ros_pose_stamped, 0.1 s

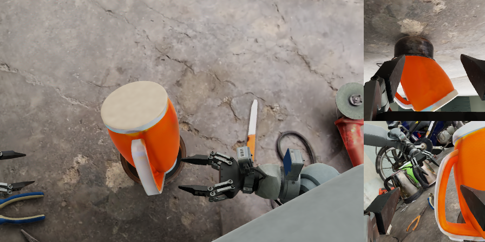R 281 -40 231, 52 85 5, 77 -44 -47, 75. L 459 271 174, -5 -71 -71, 100 -6 0, 66. Camera 107 50 1189, 28 -14 -95, -44 -90 0
right_pose: {position: {x: 0.2810, y: -0.0398, z: 0.2307}, orientation: {x: -0.666, y: -0.184, z: -0.526, w: 0.497}}
right_gripper: {position: 0.0745}
left_pose: {position: {x: 0.4590, y: 0.2706, z: 0.1742}, orientation: {x: 0.674, y: 0.632, z: -0.280, w: 0.262}}
left_gripper: {position: 0.0660}

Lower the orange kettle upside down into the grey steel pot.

finished: true
